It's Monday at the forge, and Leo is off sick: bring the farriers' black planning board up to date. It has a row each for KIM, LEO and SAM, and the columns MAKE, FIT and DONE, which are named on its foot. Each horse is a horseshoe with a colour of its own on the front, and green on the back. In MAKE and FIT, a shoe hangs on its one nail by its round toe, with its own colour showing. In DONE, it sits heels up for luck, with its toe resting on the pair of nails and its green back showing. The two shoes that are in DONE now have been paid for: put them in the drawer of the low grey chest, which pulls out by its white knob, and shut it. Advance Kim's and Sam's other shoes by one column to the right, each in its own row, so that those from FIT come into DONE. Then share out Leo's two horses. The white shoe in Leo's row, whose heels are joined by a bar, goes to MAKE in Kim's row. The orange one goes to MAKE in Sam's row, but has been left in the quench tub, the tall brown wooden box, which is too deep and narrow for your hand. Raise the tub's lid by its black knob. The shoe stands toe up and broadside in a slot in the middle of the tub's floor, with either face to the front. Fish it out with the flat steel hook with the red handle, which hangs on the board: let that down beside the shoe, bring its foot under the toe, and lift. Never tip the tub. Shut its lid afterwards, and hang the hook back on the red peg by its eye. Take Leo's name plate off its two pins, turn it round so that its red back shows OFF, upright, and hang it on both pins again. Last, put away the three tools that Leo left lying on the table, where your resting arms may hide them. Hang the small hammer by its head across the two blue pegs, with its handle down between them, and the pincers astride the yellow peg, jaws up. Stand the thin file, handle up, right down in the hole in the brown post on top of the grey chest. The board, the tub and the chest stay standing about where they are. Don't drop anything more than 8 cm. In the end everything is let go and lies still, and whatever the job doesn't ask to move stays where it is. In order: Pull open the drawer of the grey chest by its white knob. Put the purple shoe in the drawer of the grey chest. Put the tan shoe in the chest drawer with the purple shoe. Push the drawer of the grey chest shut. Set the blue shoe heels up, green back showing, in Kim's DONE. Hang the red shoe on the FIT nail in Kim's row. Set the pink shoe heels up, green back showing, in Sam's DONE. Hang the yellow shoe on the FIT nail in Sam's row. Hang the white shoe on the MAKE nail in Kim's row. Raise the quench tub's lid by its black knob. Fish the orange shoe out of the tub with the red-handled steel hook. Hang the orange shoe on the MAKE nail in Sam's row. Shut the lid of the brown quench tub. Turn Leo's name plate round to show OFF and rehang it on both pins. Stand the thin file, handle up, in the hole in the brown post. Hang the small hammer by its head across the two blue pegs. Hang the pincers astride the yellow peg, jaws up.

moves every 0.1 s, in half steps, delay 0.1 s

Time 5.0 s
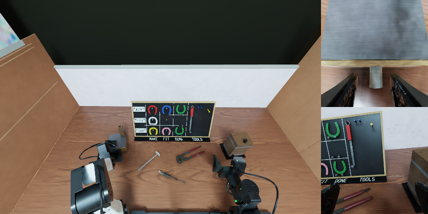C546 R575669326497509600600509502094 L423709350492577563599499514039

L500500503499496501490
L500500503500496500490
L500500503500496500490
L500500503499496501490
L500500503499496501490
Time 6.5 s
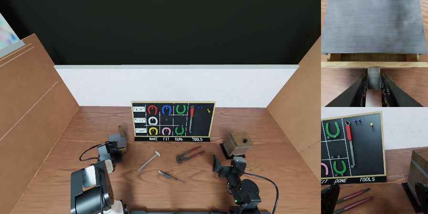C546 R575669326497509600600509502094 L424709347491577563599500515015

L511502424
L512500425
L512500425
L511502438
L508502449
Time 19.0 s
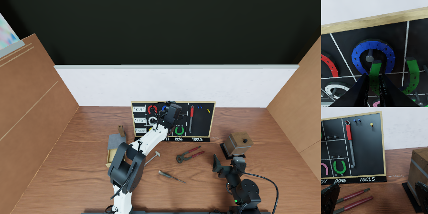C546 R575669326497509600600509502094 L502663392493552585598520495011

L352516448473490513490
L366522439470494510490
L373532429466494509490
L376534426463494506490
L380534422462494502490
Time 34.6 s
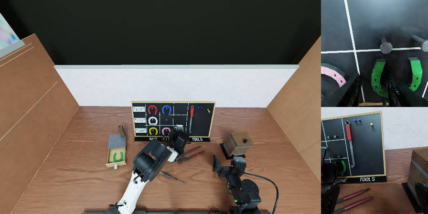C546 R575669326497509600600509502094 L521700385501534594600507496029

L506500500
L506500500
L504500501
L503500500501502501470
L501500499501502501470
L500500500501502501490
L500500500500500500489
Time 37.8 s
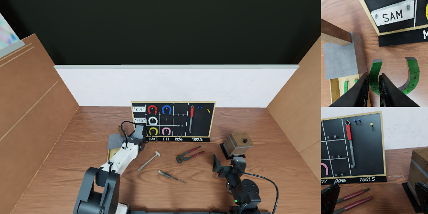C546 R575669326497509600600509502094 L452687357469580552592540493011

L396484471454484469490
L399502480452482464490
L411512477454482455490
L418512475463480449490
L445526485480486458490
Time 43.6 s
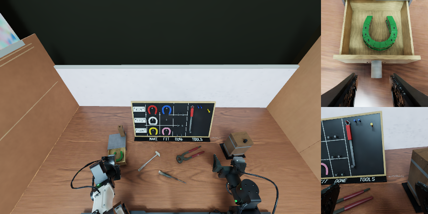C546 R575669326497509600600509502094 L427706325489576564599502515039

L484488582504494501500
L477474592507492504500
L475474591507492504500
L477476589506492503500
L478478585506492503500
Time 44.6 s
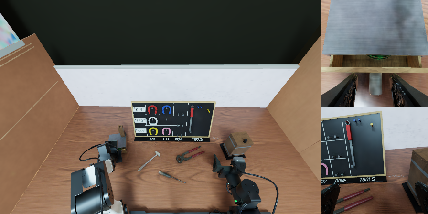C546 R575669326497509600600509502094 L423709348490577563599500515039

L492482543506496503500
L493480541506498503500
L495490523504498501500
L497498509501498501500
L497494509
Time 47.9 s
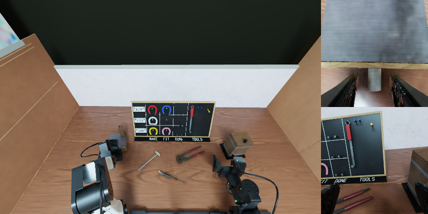C546 R575669326497509600600509502094 L424709350491579560599500516039

L524374529518504510500
L546382573524506515500
L574410593523506514500
L581426588521502510500
L586434584523498508495
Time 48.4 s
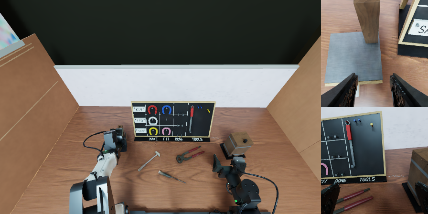C546 R575669326497509600600509502094 L435688360491571570600504508039

L588436578523496505495
L595434568524494501495
L598432563527494498500
L605432553527494496500
L609434543527494493500
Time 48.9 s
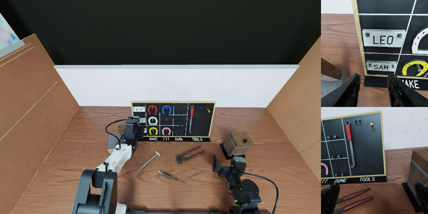C546 R575669326497509600600509502094 L460675376494557582600506503033

L613434533527494490500
L613434524525494488500
L612438515522494486500
L609438509524494484500
L582456525520494486500
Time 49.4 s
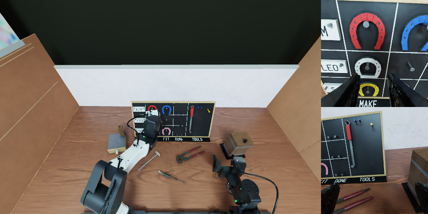C546 R575669326497509600600509502094 L488662381502542591600498499033

L558476540514494489500
L523498548506492494500
L505506544503492497500
L499500527
L496494516
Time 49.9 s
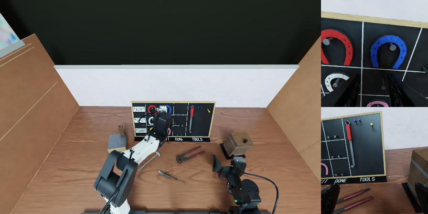C546 R575669326497509600600509502094 L499661388503536593600492500033

L494490509
L494490509
L493492507
L493492507
L493492507
L493492507
L493492507
L496494507
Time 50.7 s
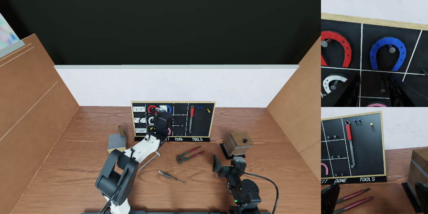C546 R575669326497509600600509502094 L500660388503535594600492500033

L496498504
L496502501
L496502501
L496502501
L496502501
L496502501
L496502501
L496502501
L496502501
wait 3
L497504511
L497508523
L500512537
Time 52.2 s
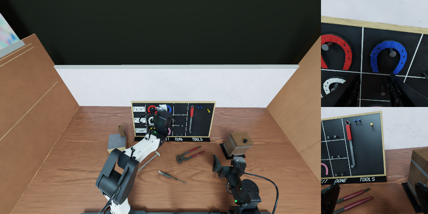C546 R575669326497509600600509502094 L499660390502534594600492501033

L503512542
L506506537
L507504530
L509500523501506499500
L510502521501506499500
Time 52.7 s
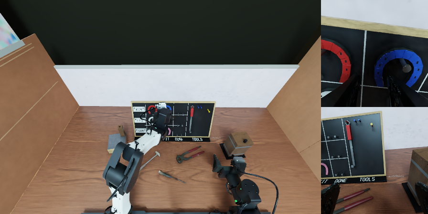C546 R575669326497509600600509502094 L498663397499535594600492504033

L510500513501508499500
L510500507500508500500
L510498501500506500500
L510496501500506500500
L510498501500506500500
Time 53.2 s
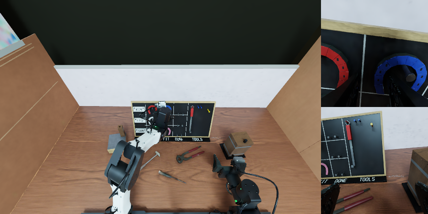C546 R575669326497509600600509502094 L498663399499534594600491504033

L510500501500506500500
L508502500500506500500
L508502500500506500500
L510500498500506500500
L510502498500506500500
L508502500500506500500
L508502500500506500500
L510502498499506501500
L510502498499506501500
L508502500499506501500
L510502498500506500500
L510502498499506501500
L510502498499506501500
L508502500499506501500
L508502500499506501500
L510502498500506500500
L510502498499506501500
L508502500499506501500
L510502498500506500500
L510502498499506501500
L513502498499510501500
L518502498499512501500
L518502498499512501500
L516502498499510501500
R489494503501494493500 L513502498500508503467
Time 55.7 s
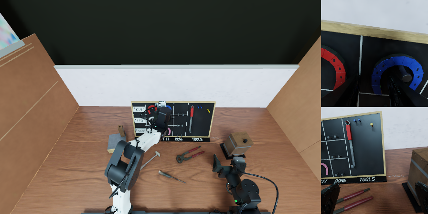C546 R575669326497509600600509502094 L499663400501534594599490503032

R479486504503486486500 L510502498500508503467
R463476509507476473489 L513474490501506501489
R448466510510464462489 L514446483506506500489
R429452512515454450486 L515434476506506497489
R418444512521446442491 L518424467507508496490
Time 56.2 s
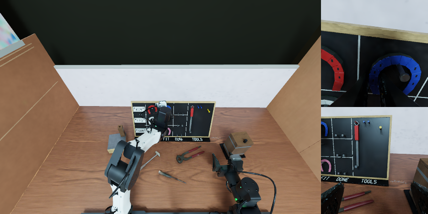C546 R571667328488507599599497512082 L499663399502536593600491502011

R412444509528442438486 L514416455508506491490
R408448505531438435490 L509412445511506486490
R409454501536438435486 L524442450507514470490
R412454498542440435490 L535486456501522459490
R415462495546440439486 L553534463492534445490
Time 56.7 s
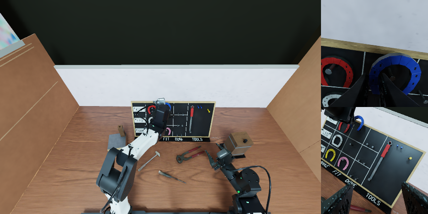C546 R557657331457501590582458540059 L499652394505532595599484500011

R419464494550442440491 L565556460487542434490
R424472489553442443487 L565544451484546425490
R428478485556442446490 L560536444479548424490
R432484481559442449491 L557532430474550424490
R436490479562444451495 L557524419472552422490
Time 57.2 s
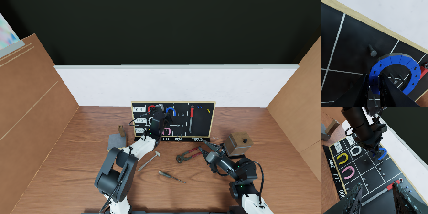C546 R544652333429497570546422543038 L508660389537527589582445483011

R443496478566444456500 L553520403468558427490
R447500474569444458500 L550514392465562430490
R452510472568444463500 L544512375460566435490
R454514469569446467500 L540508362458570440490
R450516474559452474500 L531506348454572447490
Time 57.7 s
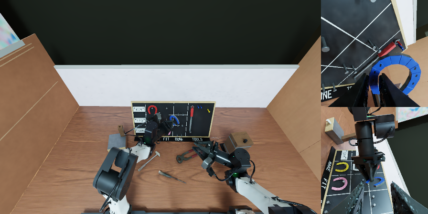C546 R535653332409496542512402517035 L514665375571515569542412476011

R443514478549460481500 L524502339453576451490
R446506486534474488500 L513502330450576459490
R452498495523486494500 L505504326449576467490
R469494500514494497500 L500506340455568478490
R483496506507498499500 L496504359462562485490
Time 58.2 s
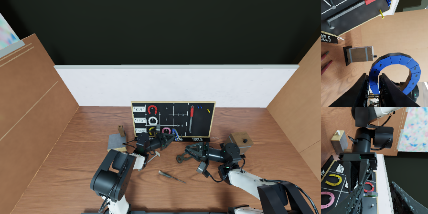C546 R525656328402498521501400494035 L516668350594504534507401492011

R493498510 L493502381470550490490
R494498509 L491502398474542495490
R494498509 L494502424482530499490
R494498509 L495496448490520499490
R494498509 L495492462499514499490
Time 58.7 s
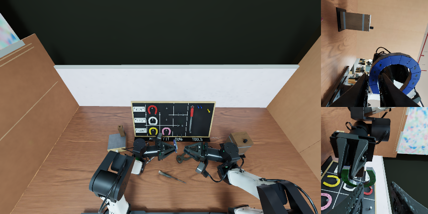C546 R524656328402498521500400492035 L515669335599501511500400509011

R494498509 L495494468499510499490
R496498507 L495496470500508500490
R496496507 L497498472500508500490
R496498507 L496498473500508500490
R496498504 L496498473500506500490
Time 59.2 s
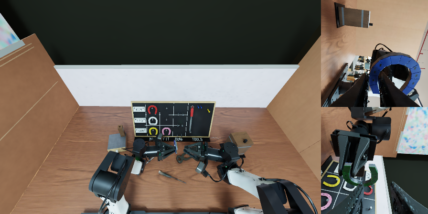C546 R524656328402498521500400492035 L515668334600501509500401510011

R496498504 L497498475500506500490
R496498504 L497498475501506501490
R497498506 L497498475503506500490
R497498506 L497496475503506500490
R497498506 L497496475503506500490
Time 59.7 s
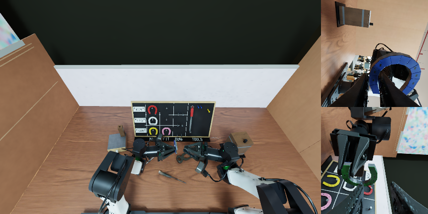C546 R524656328402498521500400492035 L515668334600501509500401511011

R497498503 L497498475503506500490
R499498504 L497498475503506500490
R497498503 L497498475503506500490
R497498503 L497498475501506501490
L497498475501506501490
L496498476503506500490
L497494475504506499490
L497496475503506500490
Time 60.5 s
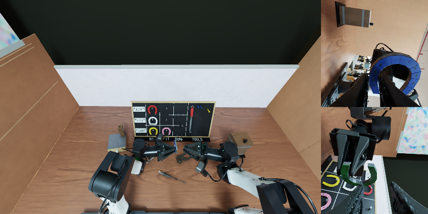C546 R524655329402498521500400492035 L515668334600501509500401511011

L497500475500506500490
L497500475500506500490
L497500475500506500490
L497502475500506500490
L496502476501506501490
L496502476499506501490
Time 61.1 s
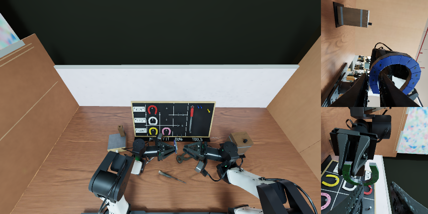C546 R523655329402498521500400492035 L515667334600500509499400510011

L497502475499506501490
L497502475501506501490
L497502475501506501490
L497500475501506501490
L497500475501506501490
L497500475503506500490
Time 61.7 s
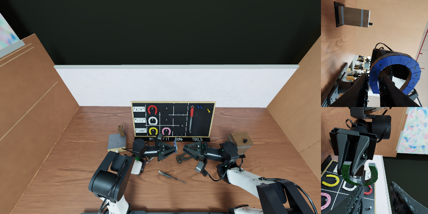C546 R523655329402498521500400492035 L515668334600500509500401511011

L497498475503506500490
L497500475503506500490
L496500476501506501490
L497500475501506501490
L497500475501506501490
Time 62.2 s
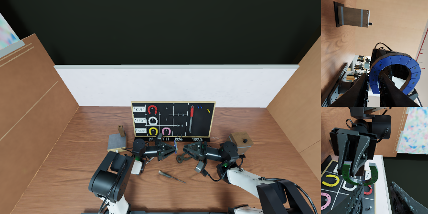C546 R523655329402498521500400492035 L515668334600500509499401511011

L497498475503506500490
L497498475503506500490
L497498475503506500490
L497500475503506500490
L497500475503506500490
L497500475501506501490
L497502477501506501490
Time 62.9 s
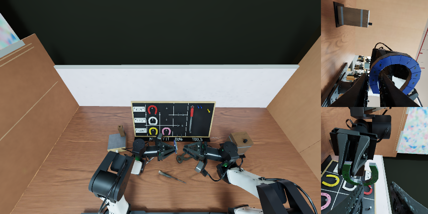C546 R523655329402498521500400492035 L515668334600500509499401510011

L497502475501506501490
L497500475501506501490
L497500475501506501490
L497498475503506500490
L497498475503506500490
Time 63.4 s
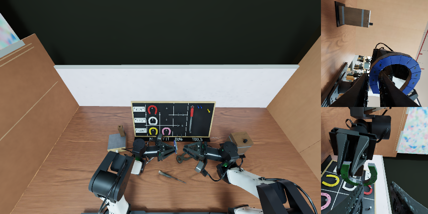C546 R523655329402498521500400492035 L515668334600501509500401512011

L497498475503506500490
L497498475503506500490
L497498475503506500490
L497500475503506500490
L497500475501506501490
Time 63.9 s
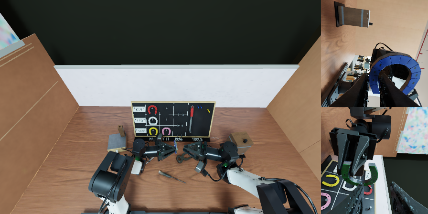C546 R523655329402498521500400492035 L515668334600500509499401511011

L497500475501506501490
L497500475501506501490
L497498475503506500490
L497498475503506500490
R490500507499498499500 L498500482
R480502511496496499500 L498500490501502501490
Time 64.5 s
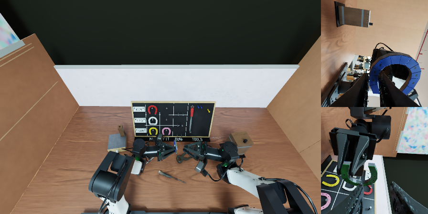C546 R523655329402498521500400493035 L515668334600501509500401511011

R469500520497496500500 L500500494
R463500526496496499500 L500500500500500500490
R466500523 L500496497
R473498519 L500496497
R479498513 L500496497
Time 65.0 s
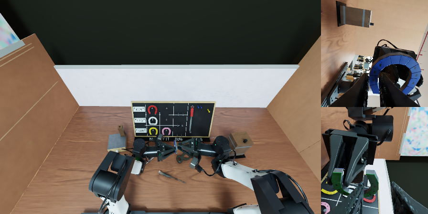C546 R516656332401500516499400496035 L515669334600501509500401513011

R482500510 L500494497
R489500509 L500494497
R496500507 L500494497
R500500506 L500494497
L500494497
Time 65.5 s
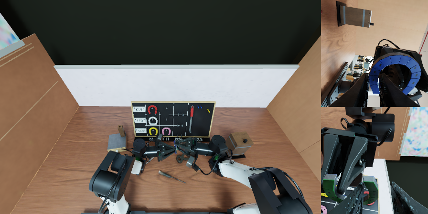C546 R513656333401500517499400496035 L515669334600501509500401513011

R500500503500500500466 L500494497
R500500503500500500466 L500494497
R500496500503500500487 L500498497
R501496499499500501488 L501500496
R501496499499500501489 L501500496
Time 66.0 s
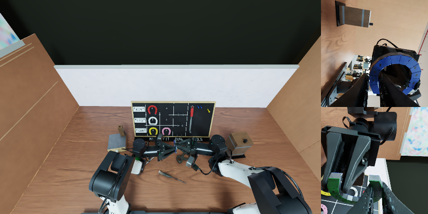C546 R513656334402501518499400495012 L515668334600501509500401513011

R501496499499500501489 L501500496
R501496499 L500500497
R501496499 L501500496
R501496499 L500500497
R501496499 L500500497
R501496499 L501500496
R501496499 L501500496
L500500497
hold
L500500497
L501500496
L500500494
L499500496504500501519
L499500496504500501519
L501500496504500501514
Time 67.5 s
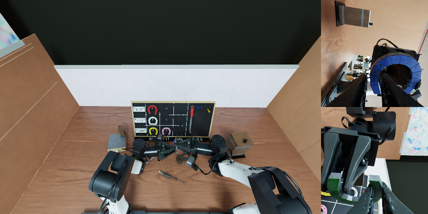C546 R513656334402500518499400496012 L515668334600501509499401513015

L501500496
R500502500507500499490 L499498496
R500500500507500499490 L500498494
R499502499506500497490 L483498495
R500500500 L466500492
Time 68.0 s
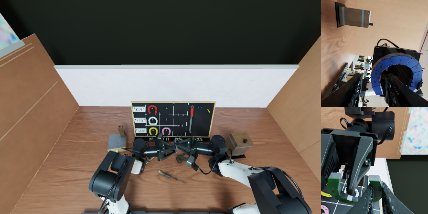C546 R513656334402500518500400499012 L515668334600501509500401511029

R517500500504500499490 L441496506506492500500
R533496501503502500490 L427492515513488501500
R526492531483512503490 L450486549527472507509
R512490556463520503490 L479480575540460514509
R498486585443530506490 L497474600553450524515
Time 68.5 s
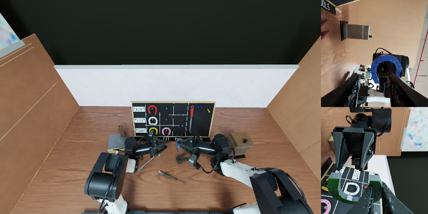C546 R516656336402501521500400504012 L504668342597502522501400506035

R494474612439542510490 L497464617563440531511
R494476623434550513490 L493464613564438540515
R497488626428554513490 L487466610563438547511
R498494622428556516490 L477466601558440555515
R503492617429558518490 L470464594554442562511
